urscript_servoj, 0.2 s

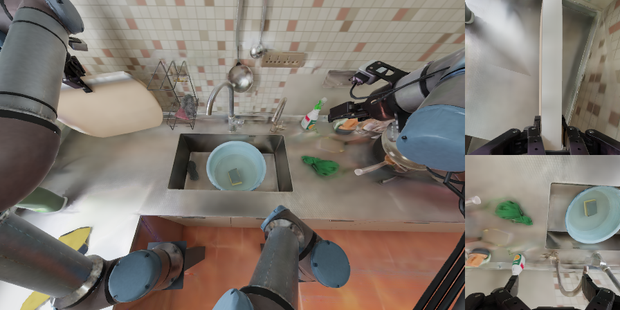R joints 44 -126 111 -94 -70 -41, 376 -347 615, 47 2 -88, 1 100 2, 88. L joints 103 -65 57 -87 -90 91, 642 565 554, 9 2 -100, 97 21 9, 28. Camera 67 2 966, 49 -2 -87, -4 -100 0
servoj([0.7743, -2.1925, 1.9288, -1.6418, -1.2229, -0.7109]) # right
rq_move(0) # right
servoj([1.7953, -1.1395, 1.0019, -1.5246, -1.5630, 1.5895]) # left
rq_move(174) # left

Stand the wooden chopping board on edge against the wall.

servoj([1.8120, -1.0545, 0.8951, -1.5099, -1.5887, 1.8320]) # left
rq_move(254) # left
